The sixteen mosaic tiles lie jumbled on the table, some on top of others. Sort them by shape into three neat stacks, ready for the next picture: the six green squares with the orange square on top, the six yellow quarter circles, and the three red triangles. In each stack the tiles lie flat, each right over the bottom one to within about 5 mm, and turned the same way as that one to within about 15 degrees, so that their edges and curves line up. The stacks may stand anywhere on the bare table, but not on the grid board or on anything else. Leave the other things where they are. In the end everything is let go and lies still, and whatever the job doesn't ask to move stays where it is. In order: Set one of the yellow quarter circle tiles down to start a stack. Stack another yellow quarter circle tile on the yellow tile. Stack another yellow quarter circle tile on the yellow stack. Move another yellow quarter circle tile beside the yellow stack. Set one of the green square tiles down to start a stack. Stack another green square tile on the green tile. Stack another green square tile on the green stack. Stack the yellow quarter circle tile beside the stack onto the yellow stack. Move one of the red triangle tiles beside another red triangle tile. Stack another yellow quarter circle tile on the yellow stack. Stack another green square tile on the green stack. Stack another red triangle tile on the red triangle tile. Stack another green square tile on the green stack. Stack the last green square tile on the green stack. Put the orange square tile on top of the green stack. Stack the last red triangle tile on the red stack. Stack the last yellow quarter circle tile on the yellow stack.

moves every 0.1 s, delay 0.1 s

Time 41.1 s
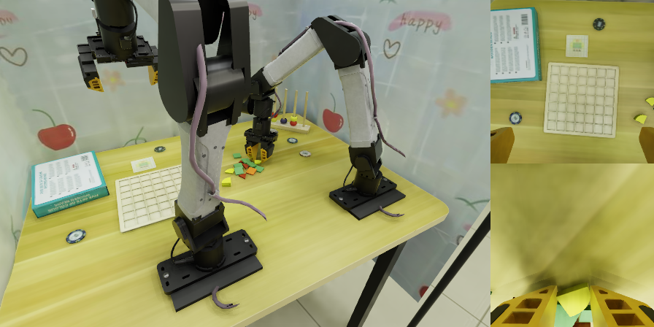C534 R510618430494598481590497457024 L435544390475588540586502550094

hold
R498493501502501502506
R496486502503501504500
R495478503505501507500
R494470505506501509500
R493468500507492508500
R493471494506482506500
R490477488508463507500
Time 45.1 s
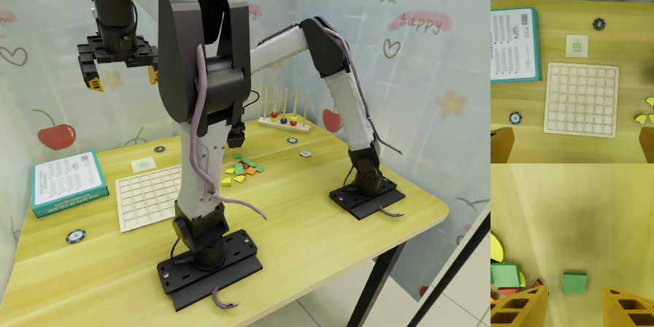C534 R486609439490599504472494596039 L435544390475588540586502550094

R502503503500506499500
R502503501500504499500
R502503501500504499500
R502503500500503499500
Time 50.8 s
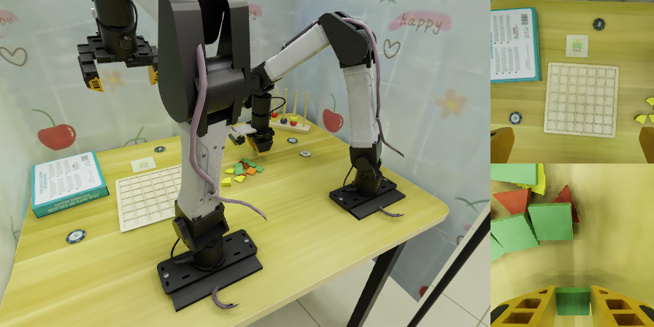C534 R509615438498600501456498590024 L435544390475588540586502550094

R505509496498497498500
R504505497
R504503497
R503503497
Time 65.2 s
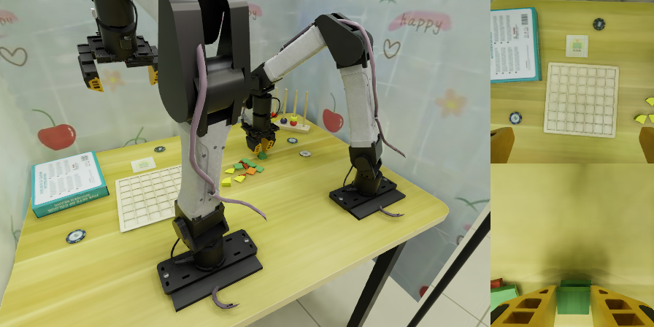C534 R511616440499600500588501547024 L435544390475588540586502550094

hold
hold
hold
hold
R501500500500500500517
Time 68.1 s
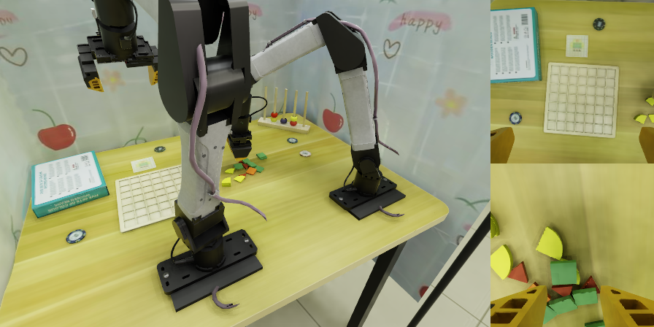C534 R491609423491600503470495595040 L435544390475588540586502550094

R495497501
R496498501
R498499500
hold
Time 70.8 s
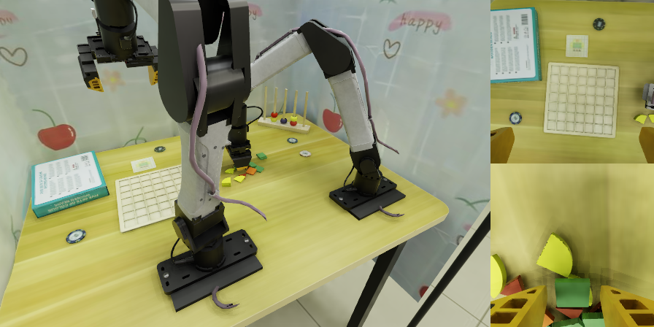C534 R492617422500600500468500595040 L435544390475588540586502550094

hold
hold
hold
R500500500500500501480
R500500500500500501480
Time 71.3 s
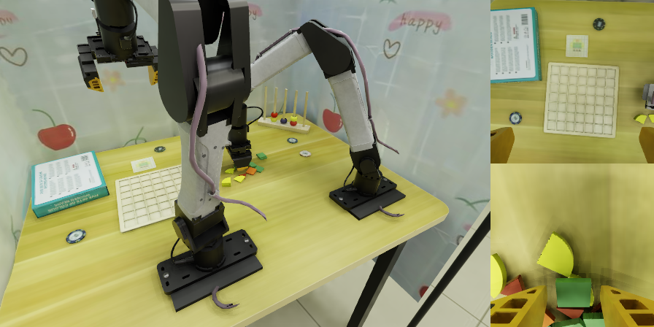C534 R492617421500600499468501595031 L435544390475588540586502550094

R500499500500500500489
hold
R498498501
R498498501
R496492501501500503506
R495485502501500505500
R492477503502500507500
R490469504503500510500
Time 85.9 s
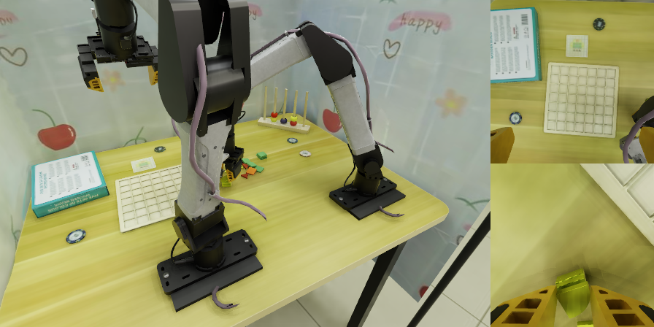C534 R484614399500600493407503535024 L435544390475588540586502550094

hold
hold
hold
R501501500500500500517
R500500500500500500517
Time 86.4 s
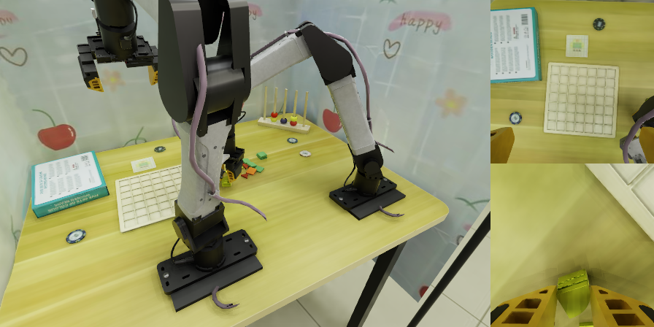C534 R484614399501600493407503535027 L435544390475588540586502550094

R500500500500500501510
hold
hold
R498498500
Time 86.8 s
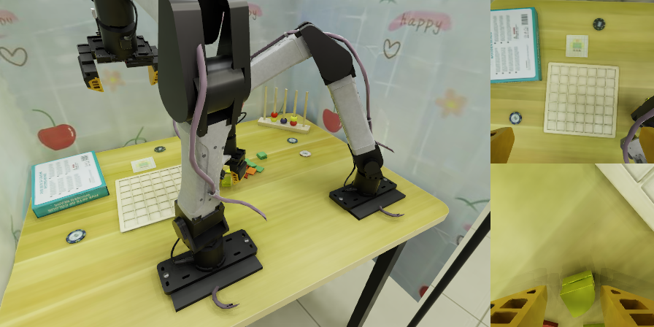C534 R485615399502600492407505535040 L435544390475588540586502550094

R496491501501500503500
R494484501501500505500
R492476501501500508500
R489468502501500510500
R496469508502514510500
R503475514503527508500
R514484522502546506493
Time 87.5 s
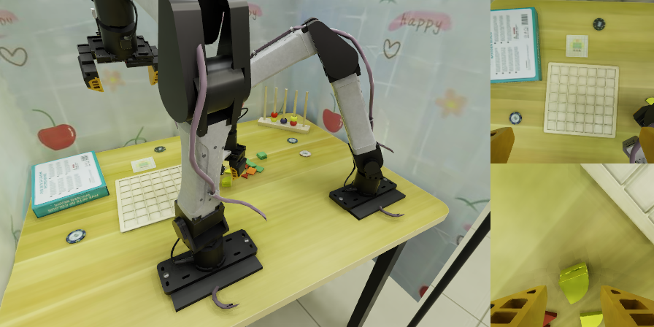C534 R485610399496600494409499542040 L435544390475588540586502550094

R520490530502559504494
R521494532502560504500
R517496529502557505500
R509494519502539505500
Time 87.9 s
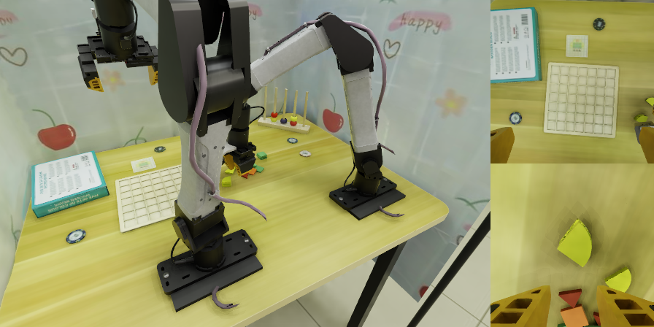C534 R493612407494600499443497582034 L435544390475588540586502550094

R503492512501524505500
R498489507501513505500
R497488506501508505500
R496487506502506505500
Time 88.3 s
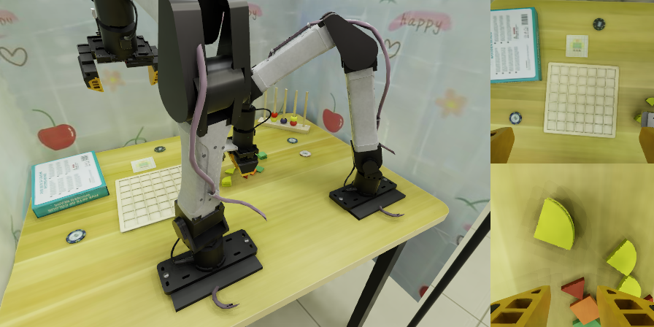C534 R494613408494600500458497591034 L435544390475588540586502550094

R496488506502505505500
R497490505501503504500
R499495504
R500499502
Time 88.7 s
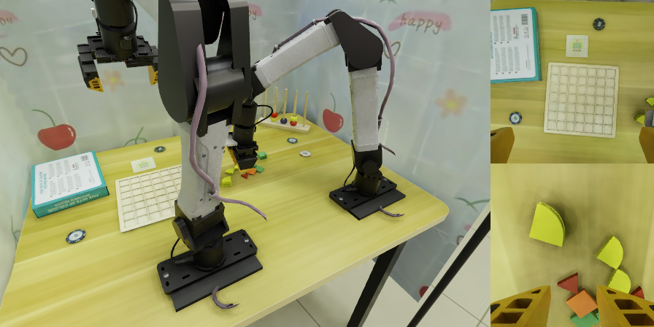C534 R494610409490599502462495592034 L435544390475588540586502550094

hold
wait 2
R505510500499501497500
R510520501499502493500
R512525500498501491500
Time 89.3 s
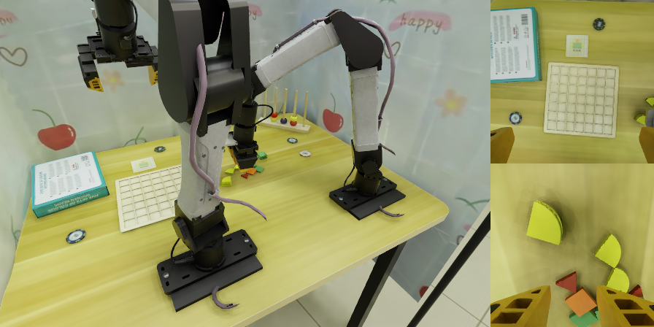C534 R494610410490600502462495593034 L435544390475588540586502550094

R511528500498501490500
R510527499498500491500
R509522499498500492500
R506516499499500494500
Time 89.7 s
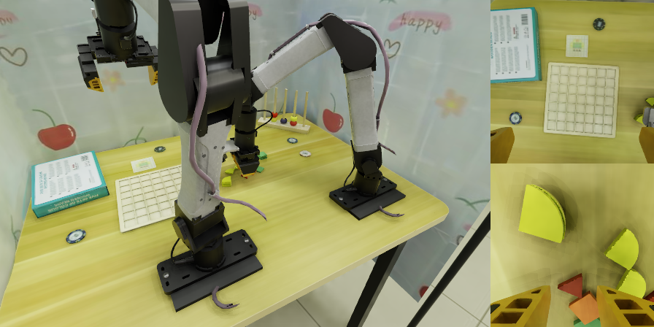C534 R496615410496600500463498593034 L435544390475588540586502550094

R504513499499500495500
R504512499499500496500
R504512499499500496500
R504512499499500496500
R504512499499500496500
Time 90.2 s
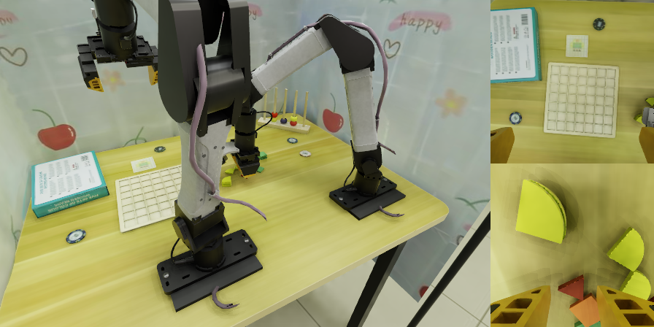C534 R497616410498600500463499593034 L435544390475588540586502550094

R503510499499500497500
R502505500
R501502500
hold
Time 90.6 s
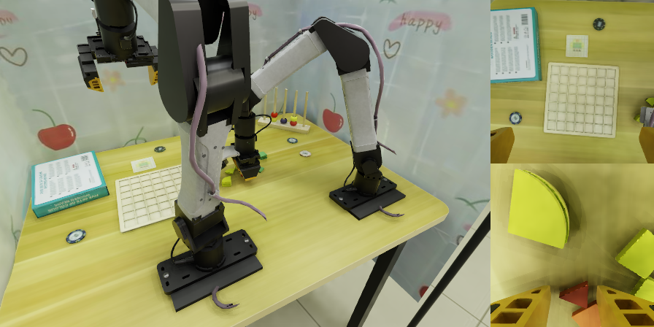C534 R498618410500600500463500593034 L435544390475588540586502550094

hold
R500501500500500499481
R500501500500500499481
R500500500500500500490
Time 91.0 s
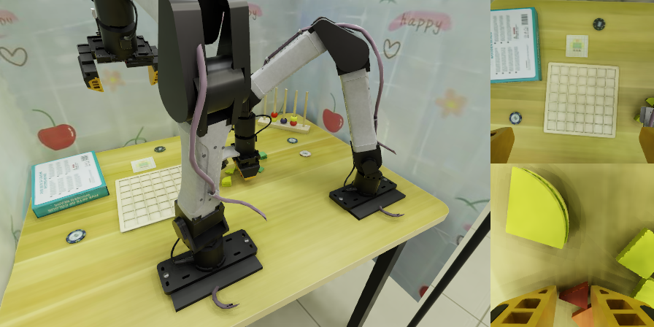C534 R498619410501600500463501593022 L435544390475588540586502550094

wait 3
R497492501501500502506
R495486501501500505500
R491478502502500508500
R489470502502500510500
R480470513502503509500
R472475523502505507500
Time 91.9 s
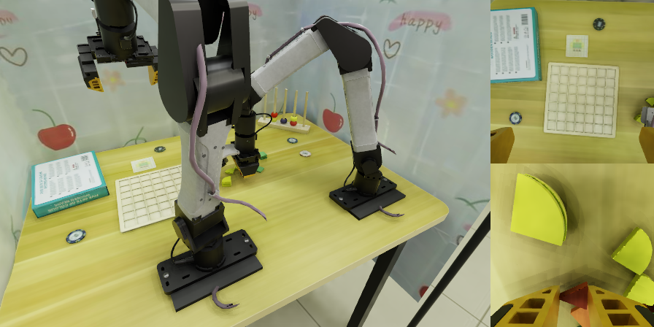C534 R496616410497600500464499593020 L435544390475588540586502550094

R460480537501508506500
R455489544501510503500
R459494541500509502500
R462494536500508502500
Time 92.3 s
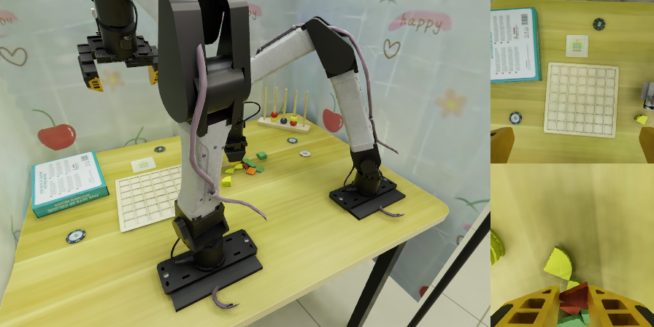C534 R486613422495600501472497596020 L435544390475588540586502550094

R476499521500505501500
R487507509500502499500
R496510501499500498500
R497509499499500498500
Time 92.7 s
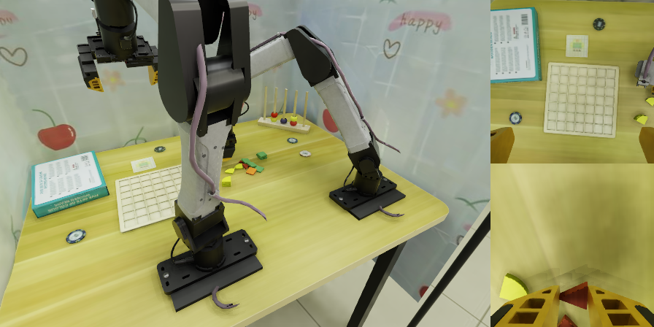C534 R481617429499600500478500598020 L435544390475588540586502550094

R495502500
R495499500
R494497501
R495496500
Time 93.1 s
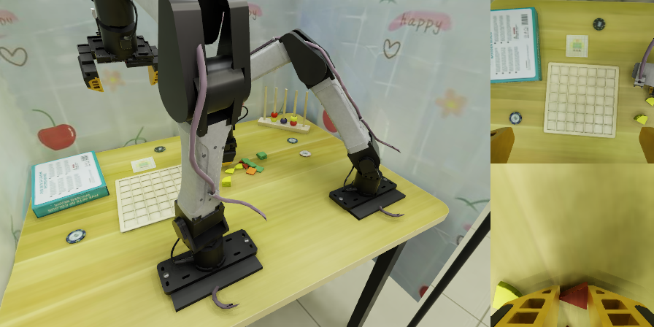C534 R482619429501600499478501598020 L435544390475588540586502550094

R495496500
R495496500
R495496500
R495496500
R495496500
R495496501
R496497500
R498498500
hold
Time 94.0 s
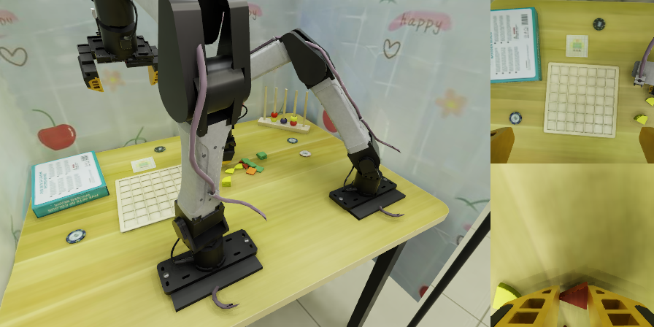C534 R481618429499600500478500598020 L435544390475588540586502550094

hold
R499500500500500499521
R500500500500500499521
R500501500500500499512
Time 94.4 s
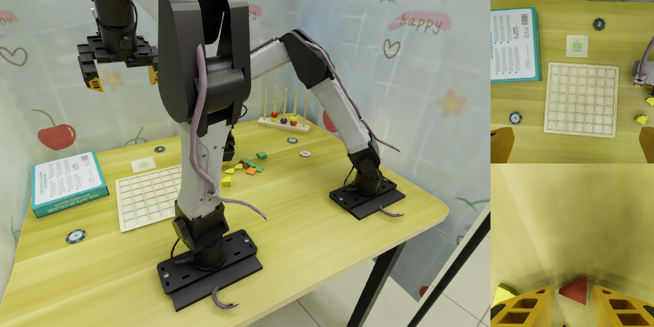C534 R480617429499600500478500598040 L435544390475588540586502550094

hold
hold
hold
R498492501501500502500
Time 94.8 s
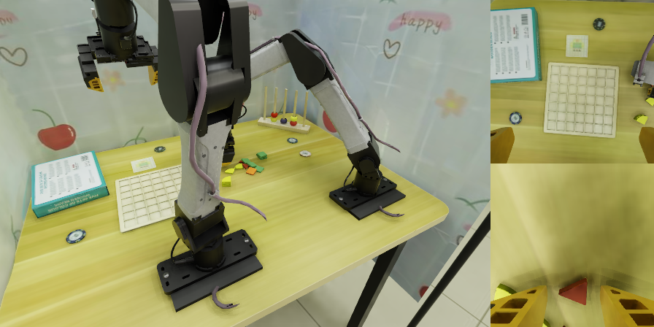C534 R480618429500600500478500598040 L435544390475588540586502550094

R496483502501500505500
R493474503502500507500
R491464503503500510500
R494465495504494510500
R499467488504488509500
R508477477503480506500
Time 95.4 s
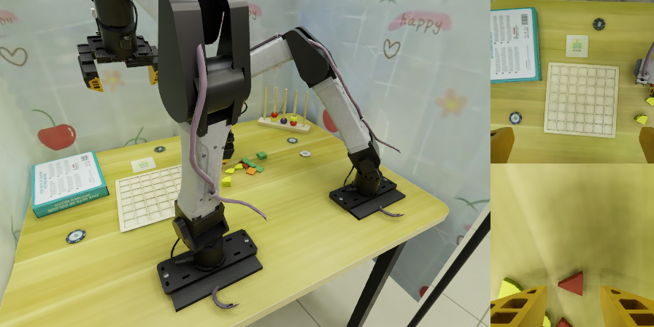C534 R479612429494600502477497597040 L435544390475588540586502550094

R514489466503473502500
R516495466503472501500
R514495470503474502500
R510492482502482503500
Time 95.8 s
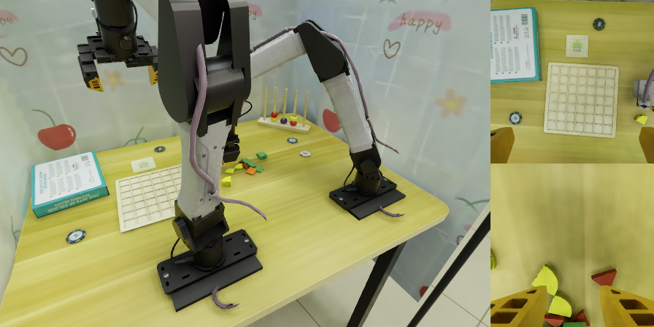C534 R482612420494600502457496590040 L435544390475588540586502550094

R506490491502489502500
R504490496501493503500
R503491496501495503500
R504491496501496502500
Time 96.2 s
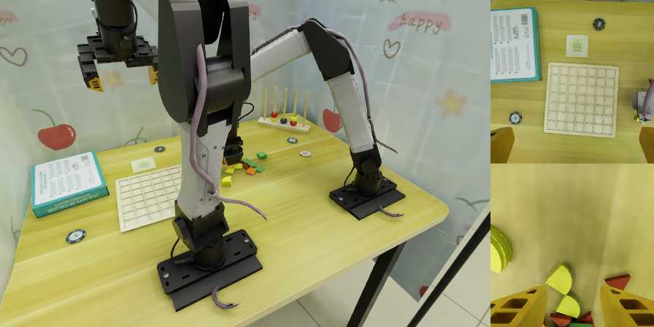C534 R483612418493600502449495586040 L435544390475588540586502550094

R504491496501496502500
R502492497501497502500
R502495497
R501499499
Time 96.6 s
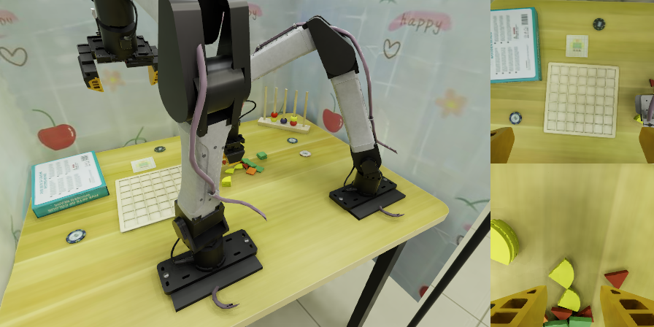C534 R484609417491600502446493584040 L435544390475588540586502550094

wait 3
R502511498499500497500
R505521497498500494500
R507527497498500492500
R508533497498500490500
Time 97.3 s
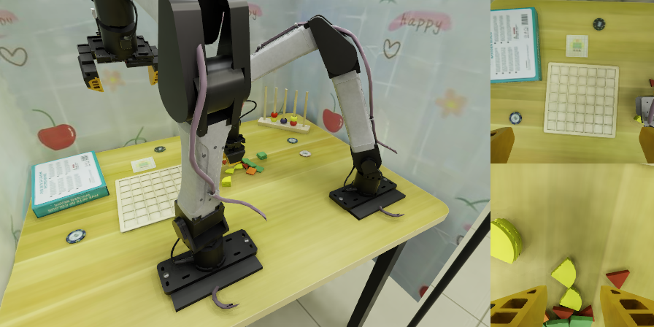C534 R484610417491600502445494584040 L435544390475588540586502550094

R508531497498500491500
R507526498498500492500
R505519499498500495500
R504516499499500495500
